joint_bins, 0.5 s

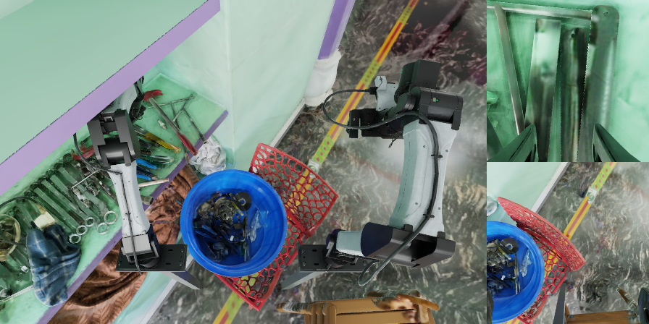R joints -13 76 99 -84 -6 -11, 273 -325 306, 47 0 -88, -1 -100 -1, 98. L joints 10 138 119 -61 -27 -50, 486 445 46, 7 48 -87, 89 -42 -16, 39. Camera -146 6 868, 49 -1 -87, 0 -100 1

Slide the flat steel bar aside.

128 128 128 128 128 128 255 144 130 129 133 143 145 104
